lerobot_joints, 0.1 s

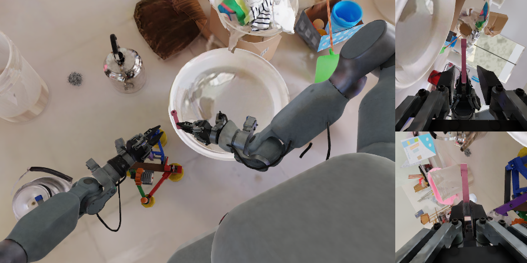R joints 16 48 -112 117 -166 27 -49, 415 -13 323, 71 61 -35, -44 -2 -90, 9. L joints -1 -34 92 -89 -161 27 39, 428 56 317, 35 -92 -15, 43 2 90, 30. Camera 110 68 1198, 28 -14 -95, -44 -90 0
{"right_j1.pos": 15.6, "right_j2.pos": 48.2, "right_j3.pos": -112.2, "right_j4.pos": 116.8, "right_j5.pos": -165.7, "right_j6.pos": 27.4, "right_j7.pos": -48.9, "right_grip.pos": 9, "left_j1.pos": -1.3, "left_j2.pos": -34.4, "left_j3.pos": 91.7, "left_j4.pos": -88.7, "left_j5.pos": -160.7, "left_j6.pos": 27.3, "left_j7.pos": 39.1, "left_grip.pos": 30}

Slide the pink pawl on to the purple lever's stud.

{"right_j1.pos": 15.6, "right_j2.pos": 48.2, "right_j3.pos": -112.2, "right_j4.pos": 116.8, "right_j5.pos": -165.7, "right_j6.pos": 27.4, "right_j7.pos": -48.9, "right_grip.pos": 0, "left_j1.pos": -1.0, "left_j2.pos": -36.5, "left_j3.pos": 91.3, "left_j4.pos": -88.1, "left_j5.pos": -161.8, "left_j6.pos": 26.3, "left_j7.pos": 38.4, "left_grip.pos": 28}
